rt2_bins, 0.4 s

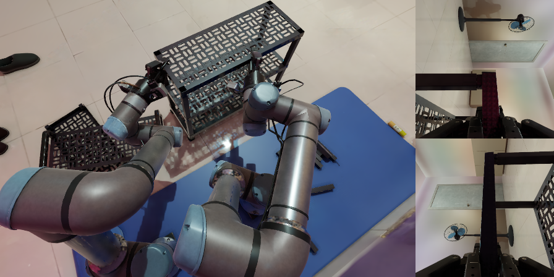R 429 -431 404, 83 -56 6, 7 0 -100, 22. L 554 -129 401, 52 -85 2, -1 1 100, 22. Camera -2 24 1003, 34 -20 -92, -51 -86 0

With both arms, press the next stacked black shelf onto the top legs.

0 129 129 128 128 128 129 254 128 128 126 128 128 128 255
